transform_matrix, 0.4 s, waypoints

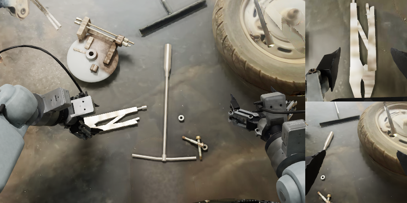R 423 -208 272, 80 13 -58, 14 -99 -3, 92. L 427 167 61, 11 -52 -85, -98 -20 0, 69. Camera 125 31 1234, 28 -1 -96, -4 -100 0
right matrix: 0.576 0.145 0.804 0.423 0.063 -0.989 0.133 -0.208 0.815 -0.026 -0.579 0.272; gripper: 0.092
left matrix: 0.164 -0.981 0.107 0.427 -0.831 -0.195 -0.521 0.167 0.531 -0.004 -0.847 0.061; gripper: 0.069

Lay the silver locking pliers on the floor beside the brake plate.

left matrix: 0.159 -0.983 0.096 0.427 -0.839 -0.185 -0.512 0.170 0.521 0.001 -0.854 0.011; gripper: 0.068
